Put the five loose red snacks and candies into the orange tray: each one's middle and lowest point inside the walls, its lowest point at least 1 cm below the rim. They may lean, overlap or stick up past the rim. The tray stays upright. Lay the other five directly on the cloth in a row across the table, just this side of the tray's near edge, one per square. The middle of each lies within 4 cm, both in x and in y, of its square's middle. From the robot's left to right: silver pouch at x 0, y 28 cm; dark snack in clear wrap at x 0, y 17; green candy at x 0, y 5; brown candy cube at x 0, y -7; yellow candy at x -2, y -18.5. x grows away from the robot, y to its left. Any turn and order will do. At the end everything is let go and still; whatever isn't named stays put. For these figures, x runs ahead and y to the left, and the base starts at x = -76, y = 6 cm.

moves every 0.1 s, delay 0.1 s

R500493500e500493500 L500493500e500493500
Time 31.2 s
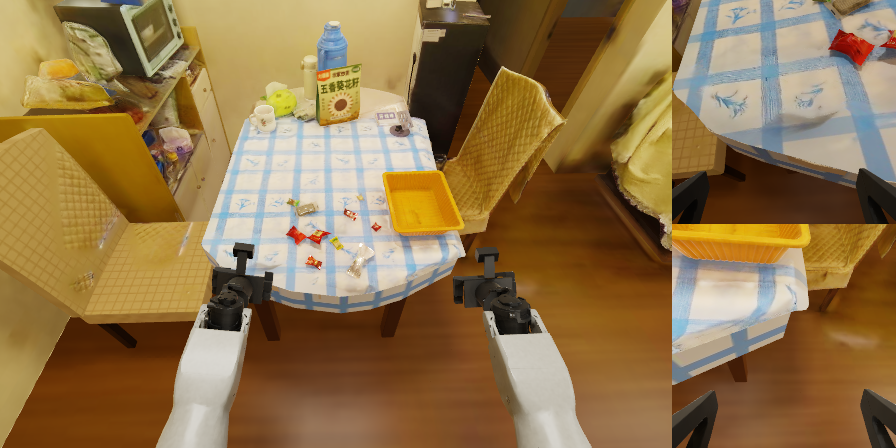C548 R589678364510561579599485499089e578650213 L446677367494559581599515496089e451650214 E500549

R498486501e500486501 L497483502e500486501
R498480501e500480501 L497477502e500480501
R499478501e500478501 L497475501e500478501
R499477501e499477501 L498475501e500477500
R499477501e499477501 L499476501e500477500
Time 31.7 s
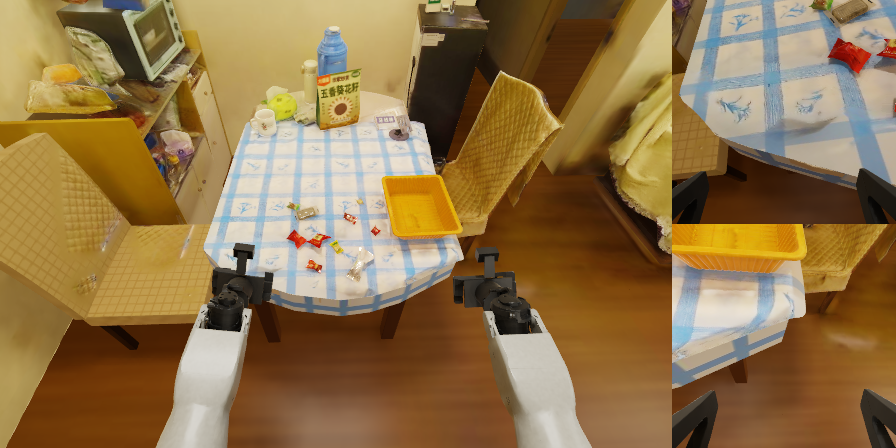C549 R589684363510561579599485499089e578656212 L446683366495559581599515495089e451656213 E500549

R499477501e500477501 L500476501e500477500
R499478501e500478501 L500476500e500478500
R499478501e500478501 L499476500e500478500
R499478500e500478500 L498477501e500478500
R499477500e500477500 L499476501e500477501
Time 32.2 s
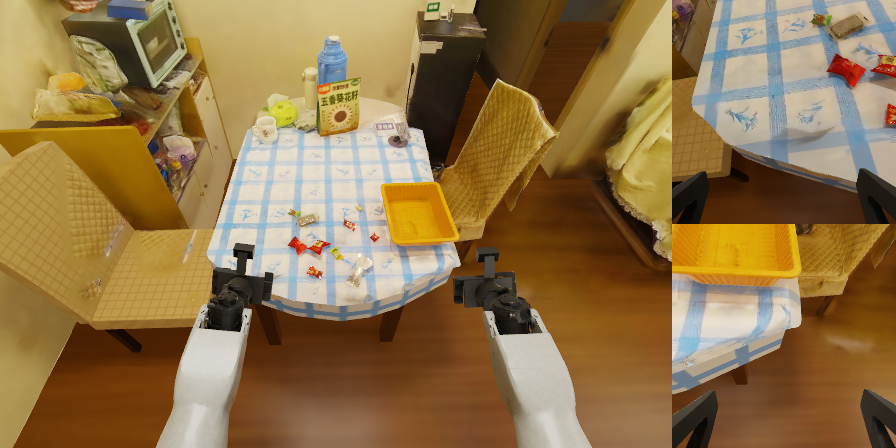C549 R587679361510561579599485499089e577652210 L444679363494559581599515496089e449652211 E500549

R499477501e500477501 L499476501e500477500
R499477501e500477501 L499476500e500477500
R499477501e500477501 L499476500e500477500
R500478501e500477501 L499476501e500477500
R500478501e500477501 L499476501e500477501
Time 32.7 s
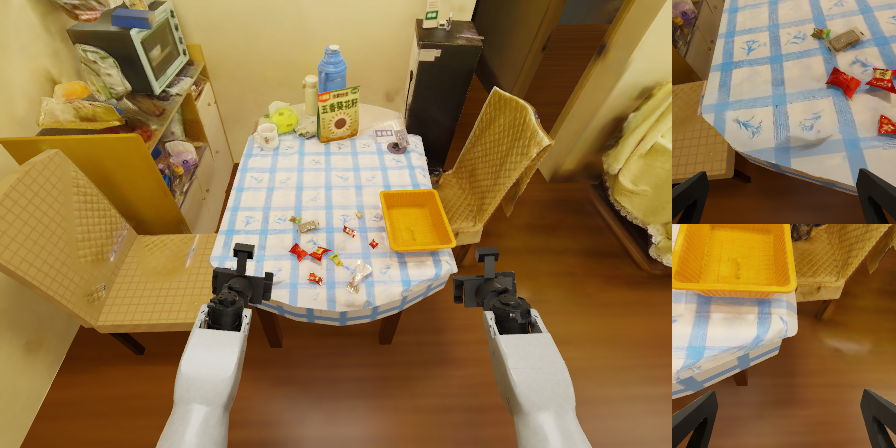C549 R585680363510561579599485499089e574653212 L442680365494559581599515496089e447653213 E500549

R500477500e500478500 L499476501e500478500
R499478500e500478500 L499476500e500478500
R499481500e500481500 L499480500e500481500
R500487500e500487500 L499486501e500487500
R500494500e499492500 L499493501e500492501
